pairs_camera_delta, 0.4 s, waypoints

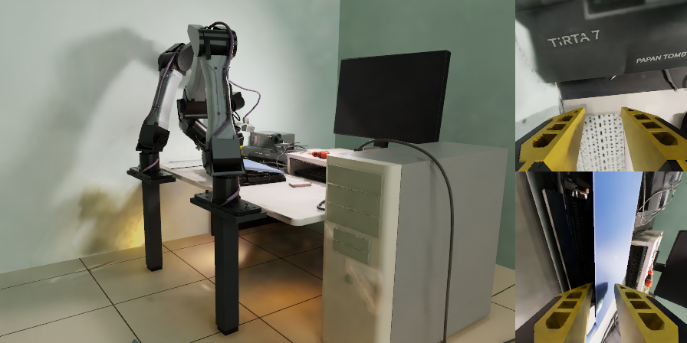R -69 -25 1310, 67 58 47, 58 -80 15, 28. L -92 -90 1690, 22 92 32, 50 17 -85, 47. Camera 278, 0 -98 -19

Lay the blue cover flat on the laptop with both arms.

R: position x=-21 y=-3 z=-15 rotation rx=-1.9 ry=-1.9 rz=+3.9 grip=+1 | L: position x=-5 y=+2 z=-2 rotation rx=-1.6 ry=-3.0 rz=+0.9 grip=-1
